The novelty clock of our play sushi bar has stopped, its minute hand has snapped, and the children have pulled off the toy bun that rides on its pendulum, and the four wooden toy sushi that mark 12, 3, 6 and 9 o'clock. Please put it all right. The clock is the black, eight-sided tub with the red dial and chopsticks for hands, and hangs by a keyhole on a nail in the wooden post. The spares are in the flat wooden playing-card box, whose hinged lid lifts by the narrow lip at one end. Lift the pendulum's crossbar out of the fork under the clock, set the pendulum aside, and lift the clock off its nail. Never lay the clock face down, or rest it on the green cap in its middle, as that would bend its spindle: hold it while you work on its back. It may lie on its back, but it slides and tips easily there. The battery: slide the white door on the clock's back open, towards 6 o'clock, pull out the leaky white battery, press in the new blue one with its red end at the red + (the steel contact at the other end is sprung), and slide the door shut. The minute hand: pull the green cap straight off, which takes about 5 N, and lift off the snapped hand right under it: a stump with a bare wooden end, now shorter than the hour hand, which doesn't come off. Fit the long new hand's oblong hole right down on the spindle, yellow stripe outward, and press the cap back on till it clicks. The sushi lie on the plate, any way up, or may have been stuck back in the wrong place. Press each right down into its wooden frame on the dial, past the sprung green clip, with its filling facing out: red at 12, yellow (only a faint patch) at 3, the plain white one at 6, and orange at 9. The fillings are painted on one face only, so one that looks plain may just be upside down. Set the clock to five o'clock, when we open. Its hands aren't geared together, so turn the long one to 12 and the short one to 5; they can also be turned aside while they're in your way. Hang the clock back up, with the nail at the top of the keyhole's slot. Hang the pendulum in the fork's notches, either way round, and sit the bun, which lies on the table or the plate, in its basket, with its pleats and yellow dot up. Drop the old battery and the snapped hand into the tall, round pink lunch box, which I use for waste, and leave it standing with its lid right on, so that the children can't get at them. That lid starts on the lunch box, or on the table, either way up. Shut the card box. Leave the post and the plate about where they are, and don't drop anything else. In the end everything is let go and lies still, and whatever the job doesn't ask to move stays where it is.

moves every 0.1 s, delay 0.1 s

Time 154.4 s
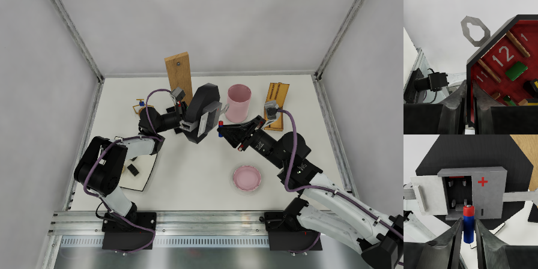C560 R509653343424482562542559569014 L500673360597483514485402487005

R509473496509502505490
R509473496509502505490
R508474496509502505490
R508474496509502505490
R508475496508502505490
R507480497507502504490
R506482498506502503490
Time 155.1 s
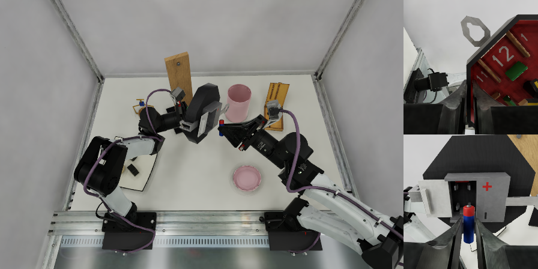C560 R509651342424479562541558570014 L500673360597483514485402487005

R506483498506502503490
R506484498505502503490
R506484498505502503490
R506484498505502503490
R506484498505502503490
R506484498505502503490
R505485498505502503490
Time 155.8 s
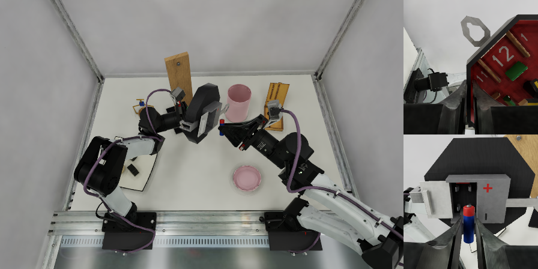C560 R510650342425477562541558571014 L500673360597483514485402487005

R504489498504501502490
R501495500
R500500500
hold
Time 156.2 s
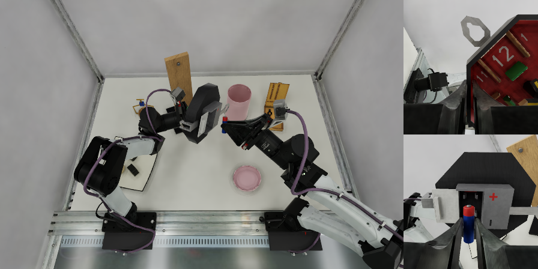C560 R512645341427472562540556573014 L500673360597483514485402487005

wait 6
R499502500
R499502500
R493504502
R489505505
R486506507499500499490
R486507507
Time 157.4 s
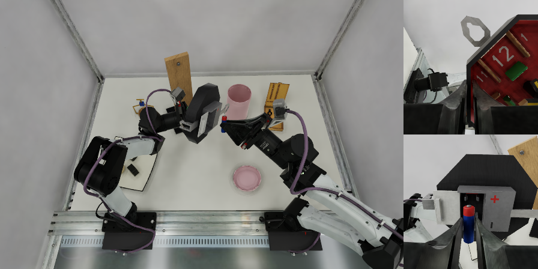C560 R510646342426472561540555573014 L500673360597483514485402487005

R491503505
R493498503
R494496503
R491496503
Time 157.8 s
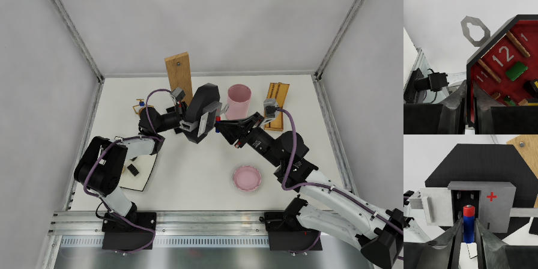C560 R506649344425475562541556572014 L500673360597483514485402487005

R491495503
R493495503
R496495502
R498496501
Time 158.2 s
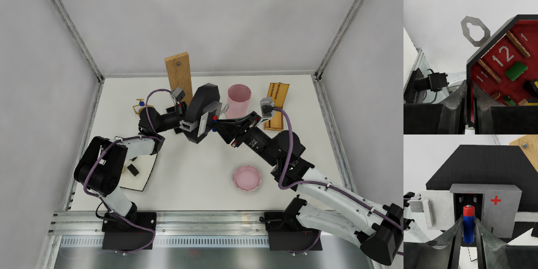C560 R504649345426475562541556572014 L500673360597483514485402487005

R499497500
R500495499
R500495499
R500495499
R500495499
R500495499
R500496499
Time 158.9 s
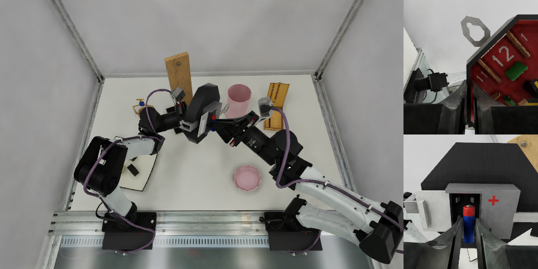C560 R504649345426475562541556572014 L500673360597483514485402487005

R500498499
hold
hold
hold
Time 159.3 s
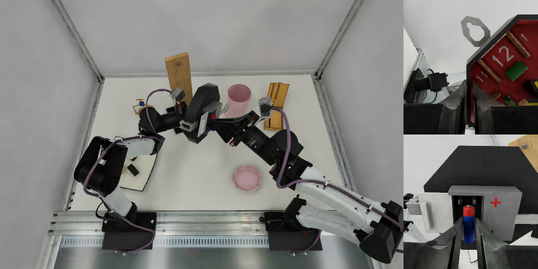C560 R504649345426474562541556572014 L500673360597483514485402487005

R498499501
R496498502
R494497503
R493498504
R495500503
R497501502
